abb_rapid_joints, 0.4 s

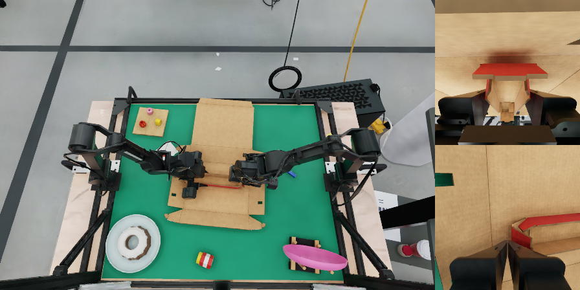R joints 3 104 60 -30 2 98, -12 -96 30, 3 27 -96, 9 96 28, 0. L joints 3 103 35 23 5 6, 2 68 15, -6 -70 -71, 100 -9 1, 45. Camera -284 9 1012, 40 1 -91, 1 -100 -1
T_ROB_R: MoveAbsJ [2.8,104.4,60.1,-30.3,2.3,98.0], vmax, fine, tool0;
T_ROB_R: g_MoveTo 0.0;
T_ROB_L: MoveAbsJ [3.1,102.8,34.9,23.1,4.9,6.3], vmax, fine, tool0;
T_ROB_L: g_MoveTo 44.9;

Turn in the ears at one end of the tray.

T_ROB_R: MoveAbsJ [2.7,101.2,65.8,-40.6,1.9,97.9], vmax, fine, tool0;
T_ROB_L: g_MoveTo 40.0;
